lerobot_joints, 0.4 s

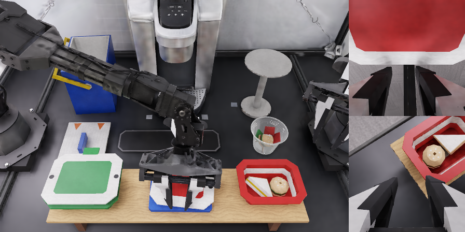R joints 14 -53 60 37 51 -56, -143 -288 211, -60 40 -69, 56 83 -1, 29. L joints -18 32 -18 -25 73 -94, -235 -3 129, -41 5 -91, -11 -99 -1, 25. Camera -497 0 668, 68 1 -74, 0 -100 -1
{"right_j1.pos": 14.4, "right_j2.pos": -52.7, "right_j3.pos": 59.9, "right_j4.pos": 37.2, "right_j5.pos": 51.4, "right_j6.pos": -56.1, "right_grip.pos": 48, "left_j1.pos": -17.9, "left_j2.pos": 32.1, "left_j3.pos": -17.5, "left_j4.pos": -24.7, "left_j5.pos": 72.7, "left_j6.pos": -94.3, "left_grip.pos": 41}

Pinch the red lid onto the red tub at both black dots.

{"right_j1.pos": 14.4, "right_j2.pos": -52.7, "right_j3.pos": 59.9, "right_j4.pos": 37.2, "right_j5.pos": 51.4, "right_j6.pos": -56.1, "right_grip.pos": 49, "left_j1.pos": -10.7, "left_j2.pos": 29.1, "left_j3.pos": -11.4, "left_j4.pos": -39.3, "left_j5.pos": 76.5, "left_j6.pos": -104.9, "left_grip.pos": 39}
